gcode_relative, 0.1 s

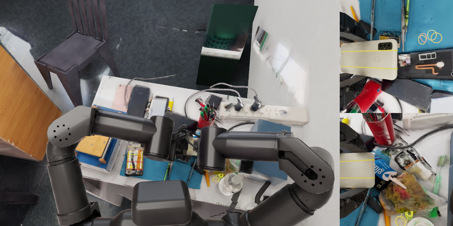R 340 -155 85, 29 2 -96, -95 9 -29, 75. L 343 -105 93, 25 -36 -90, 95 -8 29, 75. Camera 16 -36 1093, 43 2 -90, 2 -100 -1

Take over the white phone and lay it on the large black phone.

T1 G91 G1 X0.0 Y0.0 Z0.0 A0.0 B0.0 C0.0 S98.8
T2 G91 G1 X0.3 Y0.3 Z-0.3 A0.0 B0.0 C0.0 S54.7
